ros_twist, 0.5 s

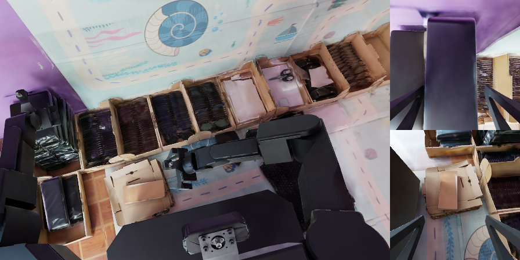R 332 62 185, 5 71 -70, 100 -6 1, 99. L 608 459 268, 50 3 -87, 7 -100 1, 97. Camera 96 30 1182, 35 -9 -93, -24 -97 0

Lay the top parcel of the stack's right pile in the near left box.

right_twist: {linear: {x: 0.000, y: 0.000, z: 0.000}, angular: {x: 0.00, y: 0.00, z: 0.00}}
right_gripper: {position: 0.100}
left_twist: {linear: {x: 0.000, y: -0.003, z: -0.001}, angular: {x: 0.00, y: 0.00, z: 0.00}}
left_gripper: {position: 0.055}
